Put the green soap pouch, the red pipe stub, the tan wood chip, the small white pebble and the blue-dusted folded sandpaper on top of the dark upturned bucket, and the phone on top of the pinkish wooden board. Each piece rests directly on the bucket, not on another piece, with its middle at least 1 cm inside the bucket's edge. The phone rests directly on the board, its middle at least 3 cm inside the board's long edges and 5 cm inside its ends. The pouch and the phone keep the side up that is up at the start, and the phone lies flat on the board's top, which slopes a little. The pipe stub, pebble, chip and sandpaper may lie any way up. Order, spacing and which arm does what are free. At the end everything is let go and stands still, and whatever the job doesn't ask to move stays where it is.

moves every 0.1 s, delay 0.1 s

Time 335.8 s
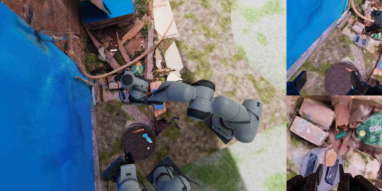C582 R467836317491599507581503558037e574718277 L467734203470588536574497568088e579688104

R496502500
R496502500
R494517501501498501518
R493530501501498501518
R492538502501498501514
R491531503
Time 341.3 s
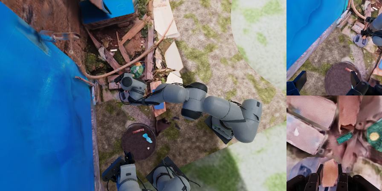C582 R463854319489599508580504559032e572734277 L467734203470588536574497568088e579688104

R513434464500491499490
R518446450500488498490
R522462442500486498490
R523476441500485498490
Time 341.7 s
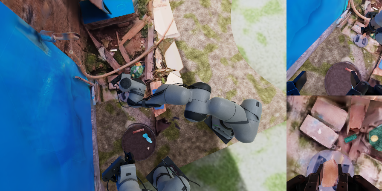C582 R461838310486599508574505567032e572722274 L467734203470588536574497568088e579688104

R524484443500485498490
R523486445500484499490
R522485447501484499490
R521482447501484499490
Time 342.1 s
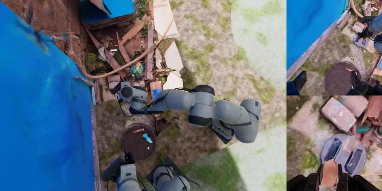C582 R462836295485599506566506575032e574714269 L467734203470588536574497568088e579688104

R520481447502484499490
R519480447502483499490
R518481447502483500490
R518481447502483500490
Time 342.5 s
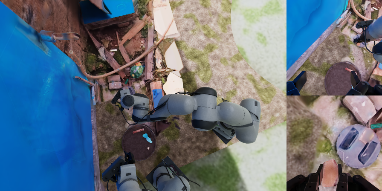C582 R464833281483599504554506584032e575708265 L467734203470588536574497568088e579688104

R518482448502483500490
R519482449502484500490
R518482449502484500490
R518482449502484500490
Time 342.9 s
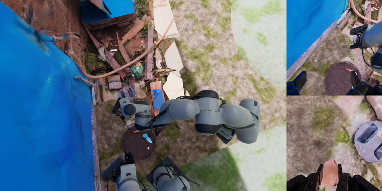C582 R464830266482598502540506591032e576704260 L467734203470588536574497568088e579688104

R518482449502484500490
R517483449502484500490
R517484450502484500490
R517486450502484500490
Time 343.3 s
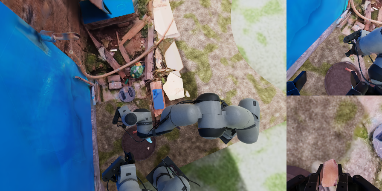C582 R465827250481598500527505596032e577701256 L467734203470588536574497568088e579688104

R517487450502483501490
R516488450503482501490
R516490450503482501490
R516491450503482501490
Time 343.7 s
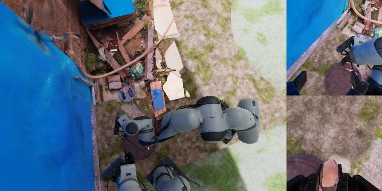C582 R466826235480598497512505599032e578699252 L467734203470588536574497568088e579688104

R516493451502482501490
R515493466502487501490
R513501474502489501490
R512507480502491501490
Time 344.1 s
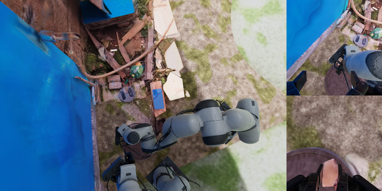C582 R468826222479598495498505600032e578699249 L467734203470588536574497568088e579688104

R511511481502491501490
R510513481502492501490
R509511483501493501490
R507510488501495500490
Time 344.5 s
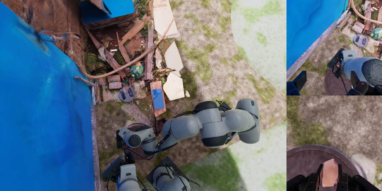C582 R469829217479598495492504600032e577700247 L467734203470588536574497568088e579688104

R506509493501496500490
R504508496501497501490
R503508496501497501490
R502508496501497501490
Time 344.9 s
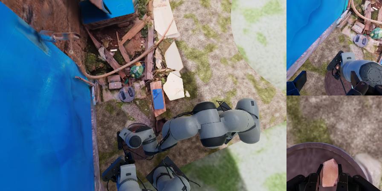C582 R471832216480598494491504599032e576702247 L467734203470588536574497568088e579688104

R502508497502497501490
R501505497502497501490
R501503498
R501502498
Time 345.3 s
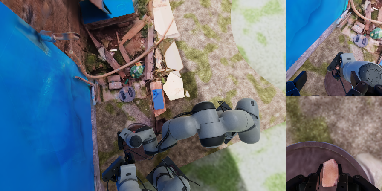C582 R471834216480598494490504599032e576703247 L467734203470588536574497568088e579688104

R501502498
R501502498
R501502498
R501502498
R501502498
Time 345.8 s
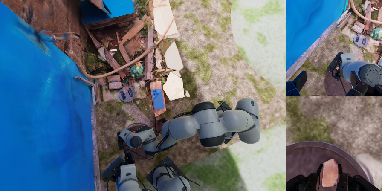C582 R471834216479598495488503599032e576703247 L467734203470588536574497568088e579688104

R501502498
R501502497
R501502497
R501502497499501500520
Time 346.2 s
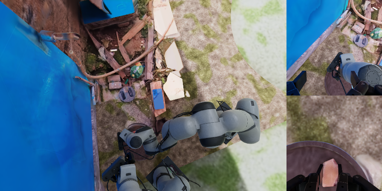C582 R471834216479598495487502599032e576703247 L467734203470588536574497568088e579688104

R501502497499501500520
R501502497499501500520
R501500498499501500512
R500498498
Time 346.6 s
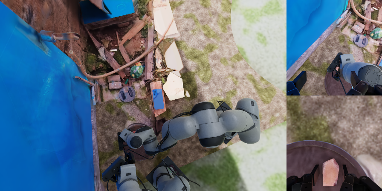C582 R471836215479598495487502599053e576704247 L467734203470588536574497568088e579688104

R500496499
R500496499
R500496499
R501496499
R501496499
R501496499
R501496499
R501481499
R501466500
R503461515502504499500
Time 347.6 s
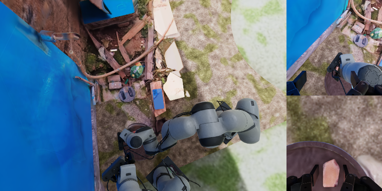C582 R470834215478597494487503599053e576703247 L467734203470588536574497568088e579688104

R508461530504507499500
R513469535505508497500
R518481544506510497500
R521489548507511496500
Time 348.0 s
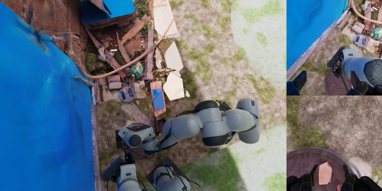C582 R467826221476597497492501600053e578699248 L467734203470588536574497568088e579688104

R522494552508512496500
R521495539506509497500
R520495539506509497500
R520494540506509497500
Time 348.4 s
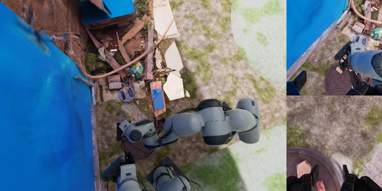C582 R469826235477597505503495600053e579697250 L467734203470588536574497568088e579688104

R519495547507511498500
R518494536506508498500
R518495537506509498500
R518496538506509498500
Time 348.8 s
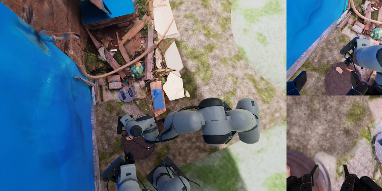C582 R470827246478597511510491599053e580696251 L467734203470588536574497568088e579688104

R518497544507510498500
R516495535505508498500
R516496536505508498500
R516498538506509498500
